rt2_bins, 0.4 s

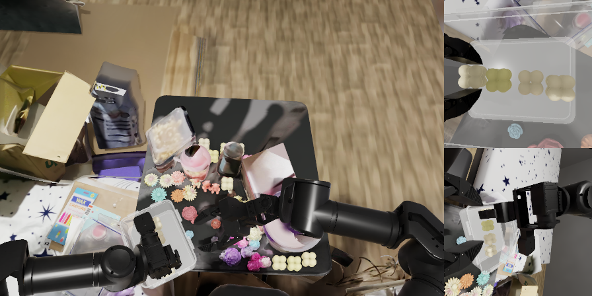R 309 111 189, -22 79 -57, 96 26 0, 62. L 244 213 32, 0 -1 -100, 47 -88 1, 44. Camera 59 42 1137, 49 2 -87, 5 -100 1

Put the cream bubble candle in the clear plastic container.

0 128 128 128 128 128 128 84 129 128 128 128 128 129 107
